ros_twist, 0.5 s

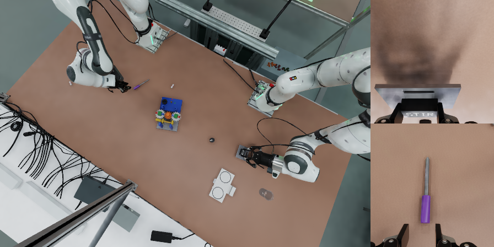R 421 -379 81, -43 17 -89, 37 93 0, 36. L 413 543 47, 9 -69 -72, 99 14 0, 44. Camera 594 201 971, -16 -10 -98, -51 86 -1

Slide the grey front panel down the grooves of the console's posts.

right_twist: {linear: {x: 0.000, y: 0.000, z: 0.000}, angular: {x: 0.00, y: 0.00, z: 0.00}}
right_gripper: {position: 0.035}
left_twist: {linear: {x: 0.179, y: -0.096, z: 0.170}, angular: {x: 0.52, y: -0.13, z: -0.39}}
left_gripper: {position: 0.004}
